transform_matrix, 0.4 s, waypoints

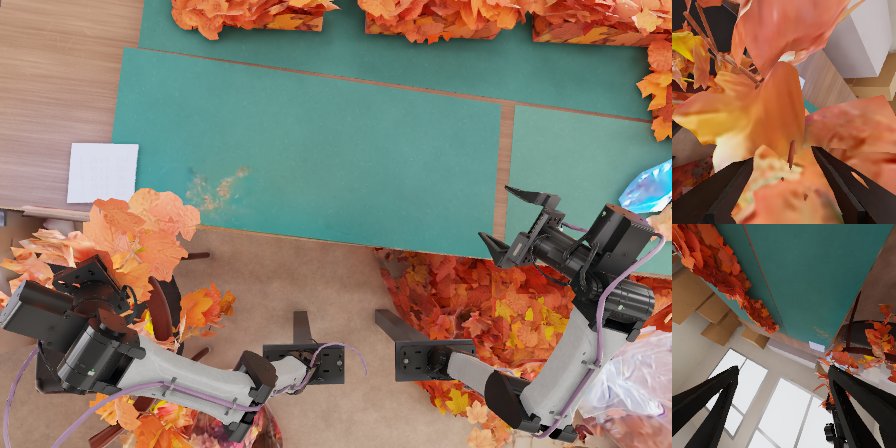R 350 -163 388, 55 50 -67, -84 31 -45, 89. L 254 534 351, 42 37 -83, 77 33 54, 42. Camera 295 197 1098, 5 -10 -99, 0 -100 10
right matrix: 0.021 -0.837 0.546 0.350 -0.810 0.306 0.500 -0.163 -0.586 -0.453 -0.672 0.388; gripper: 0.089
left matrix: -0.476 0.774 0.418 0.254 0.867 0.333 0.371 0.534 0.148 0.539 -0.829 0.351; gripper: 0.042

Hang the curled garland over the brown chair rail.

right matrix: 0.020 -0.837 0.547 0.350 -0.811 0.306 0.499 -0.163 -0.585 -0.453 -0.673 0.388; gripper: 0.090
left matrix: -0.530 0.784 0.324 0.236 0.802 0.338 0.493 0.577 0.277 0.521 -0.807 0.353; gripper: 0.037
